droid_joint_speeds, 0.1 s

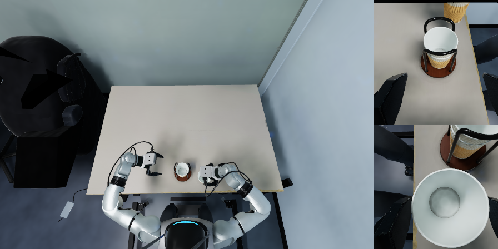R joints -75 -76 59 -20 44 40 60, 246 -78 135, -3 56 -83, 100 5 0, 71. L joints -65 78 -51 11 -53 8 -79, 279 146 182, 2 -81 -59, -100 -3 1, 81. Camera 73 -2 1053, 45 3 -89, 6 -100 -1

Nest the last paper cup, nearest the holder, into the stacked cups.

[-0.46, 0.12, -0.09, 0.12, 0.08, 0.39, 0.32, 0.15, 0.00, 0.00, 0.00, -0.03, -0.01, 0.02, 0.03, 0.00]
